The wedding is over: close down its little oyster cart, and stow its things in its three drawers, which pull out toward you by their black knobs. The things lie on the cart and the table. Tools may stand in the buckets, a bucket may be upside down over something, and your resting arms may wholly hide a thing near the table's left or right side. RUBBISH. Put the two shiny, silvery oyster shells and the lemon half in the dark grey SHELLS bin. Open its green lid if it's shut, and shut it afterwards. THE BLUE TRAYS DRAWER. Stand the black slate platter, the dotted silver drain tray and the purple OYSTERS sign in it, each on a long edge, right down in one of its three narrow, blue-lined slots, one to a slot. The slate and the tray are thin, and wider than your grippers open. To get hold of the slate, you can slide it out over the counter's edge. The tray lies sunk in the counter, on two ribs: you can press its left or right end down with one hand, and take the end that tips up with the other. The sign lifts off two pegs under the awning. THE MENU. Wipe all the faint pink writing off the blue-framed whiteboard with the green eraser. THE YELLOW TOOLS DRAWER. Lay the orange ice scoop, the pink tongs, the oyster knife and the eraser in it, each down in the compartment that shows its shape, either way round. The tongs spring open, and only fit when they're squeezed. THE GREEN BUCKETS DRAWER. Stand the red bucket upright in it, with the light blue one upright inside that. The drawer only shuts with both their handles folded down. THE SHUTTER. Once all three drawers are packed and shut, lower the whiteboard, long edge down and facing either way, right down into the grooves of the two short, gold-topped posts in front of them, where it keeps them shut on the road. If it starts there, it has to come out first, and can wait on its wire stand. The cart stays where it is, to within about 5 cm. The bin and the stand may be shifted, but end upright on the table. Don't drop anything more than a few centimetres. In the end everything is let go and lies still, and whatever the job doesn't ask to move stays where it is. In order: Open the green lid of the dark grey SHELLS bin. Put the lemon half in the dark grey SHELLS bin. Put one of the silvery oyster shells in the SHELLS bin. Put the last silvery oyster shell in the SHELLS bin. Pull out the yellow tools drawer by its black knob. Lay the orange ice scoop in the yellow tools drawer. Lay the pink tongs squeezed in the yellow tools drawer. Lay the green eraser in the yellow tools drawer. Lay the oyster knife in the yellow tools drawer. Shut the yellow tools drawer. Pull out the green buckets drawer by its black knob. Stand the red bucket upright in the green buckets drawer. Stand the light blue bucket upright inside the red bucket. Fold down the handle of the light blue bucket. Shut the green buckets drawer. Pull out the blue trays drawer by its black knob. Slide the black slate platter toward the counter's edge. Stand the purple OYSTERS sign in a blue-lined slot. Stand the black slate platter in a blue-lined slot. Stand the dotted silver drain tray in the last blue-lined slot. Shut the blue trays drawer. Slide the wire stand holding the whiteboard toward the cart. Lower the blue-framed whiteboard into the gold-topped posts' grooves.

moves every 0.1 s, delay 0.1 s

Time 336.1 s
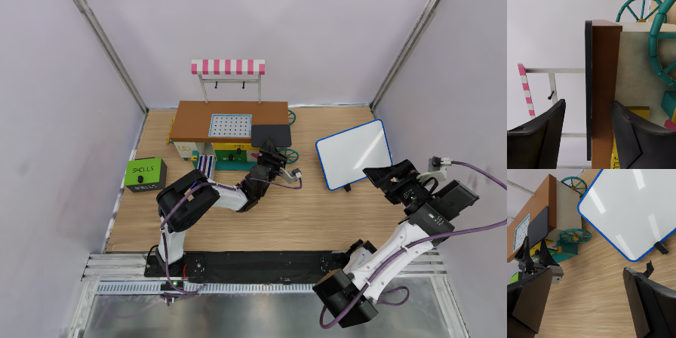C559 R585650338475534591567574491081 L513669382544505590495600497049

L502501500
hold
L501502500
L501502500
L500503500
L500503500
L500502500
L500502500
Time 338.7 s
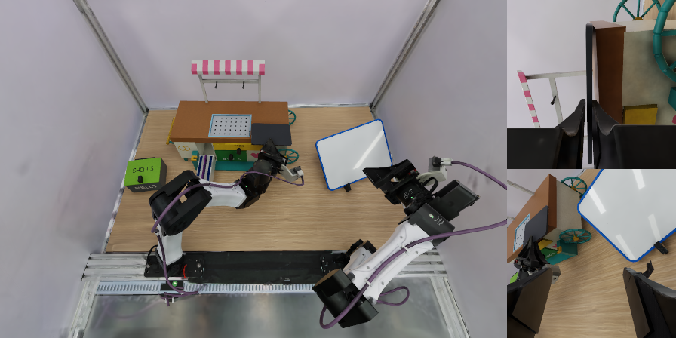C559 R585650338475534591567574491081 L514666383544512589488599492005

L499473499505500493496
L499479500504500494496
L500486501503500496496
L500493501502500497496
L501496500
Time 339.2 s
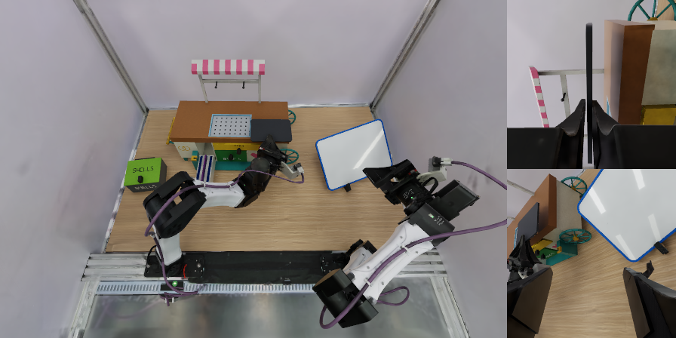C559 R585650338475534591567574491081 L513660383544508589493600495005

L501498500
hold
hold
hold
L500502500
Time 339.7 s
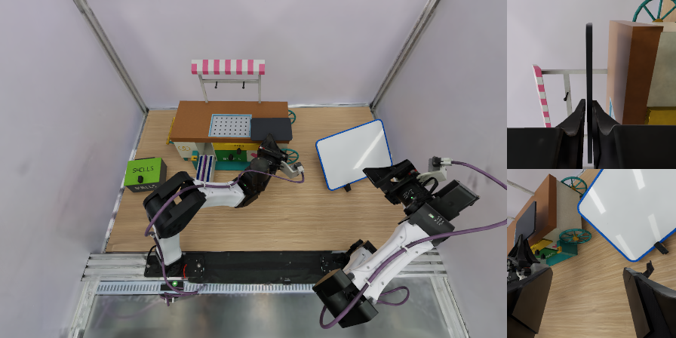C559 R585650338475534591567574491081 L513659383544506590494600496005

L500502500
L500503500
L500503500
L500502500
L500502500
L490492493495495496496
L479481486491489492496
L470474479486485488496
L466469474484482486496
L469477473482482486496
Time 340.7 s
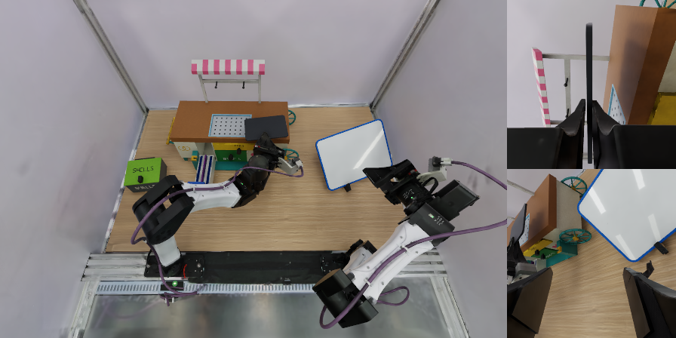C559 R585650338475534591567574491081 L508652380537507593504599490005

L471492476479482488496
L471507477476482491496
L471516477475482493496
L472518476474483493496
L472518474475483493496
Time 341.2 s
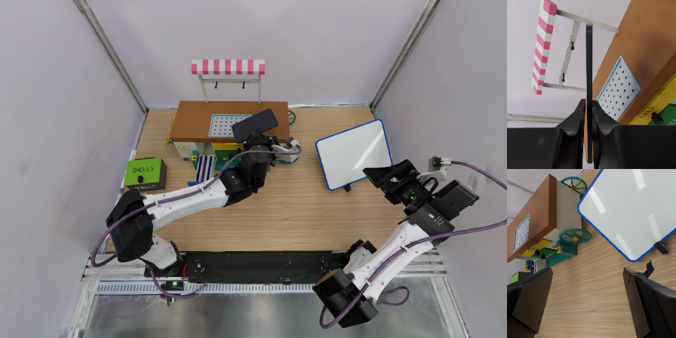C559 R585650338475534591567574491081 L499640373521518596532592476005

L471518474475483492496
L469519473476482492496
L468521473475482493496
L467522473476482494496
L467523473476482494496
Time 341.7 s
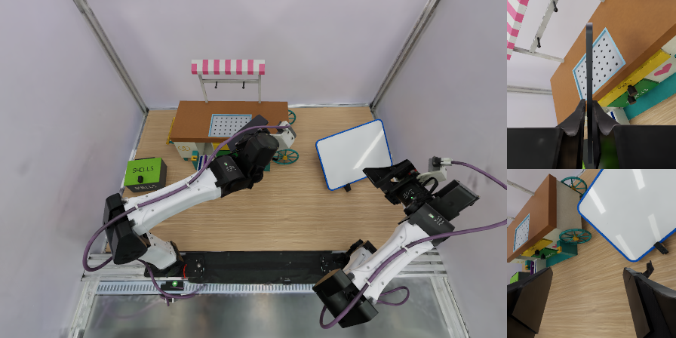C559 R585650338475534591567574491081 L493638367512537592555575463005

L468528475475482495496
L468532477474482495496
L470535478473483496496
L469538479473483496496
L470537478473484497496
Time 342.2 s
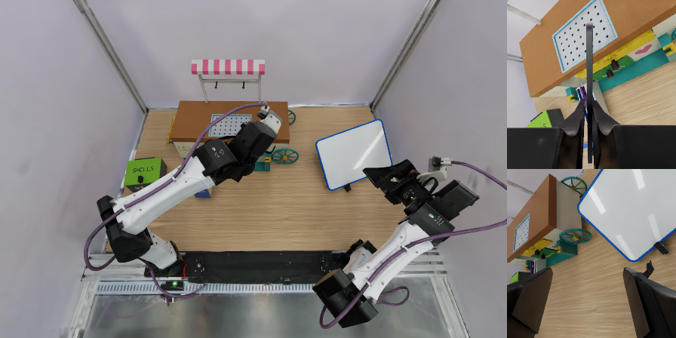C559 R585650338475534591567574491081 L485638360506556583577550461005

L471535478474485496496
L472532479475485496496
L474531480476486497496
L475530480477487497496
L477529481478488498496
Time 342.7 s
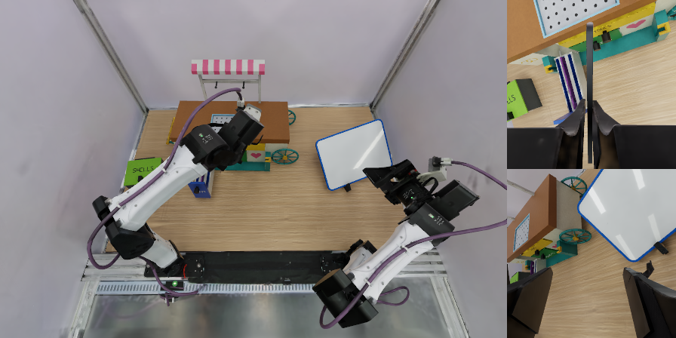C559 R585650338475534591567574491081 L479641356505570572589529466005

L477529481478489498496
L478526482479489498496
L479524482480490498496
L480523482481490499496
L480522482481491499496
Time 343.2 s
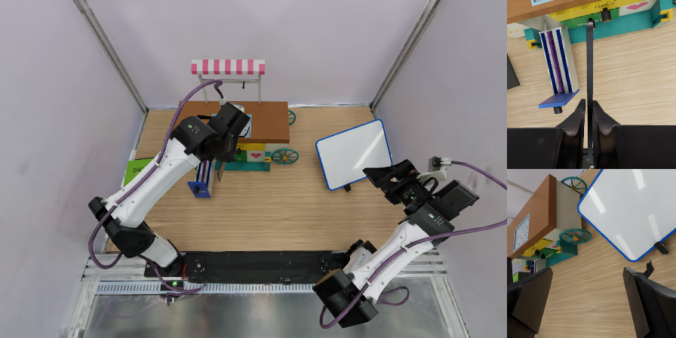C559 R585650338475534591567574491081 L474646354506580560596511476005

L480521482482492499496
L480520482482492499496
L481519481483493499496
L481519480483493499496
L481520482483494500496
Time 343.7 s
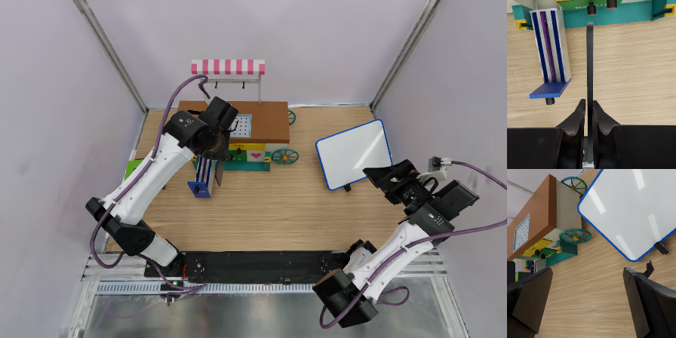C559 R585650338475534591567574491081 L471648354508585552599501484005

L480521483483494500496
L480525488485495501496
L480529493485497502496
L481534500487498504496
L483537507488500505496
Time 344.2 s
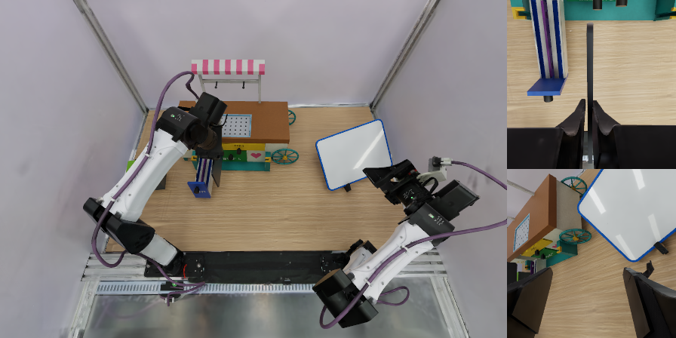C559 R585650338475534591567574491081 L466650356510587547599493492005

L483537512490502506496
L484539515489503506496
L482538516489504506496
L481536515488504506496
L480533512489504506496
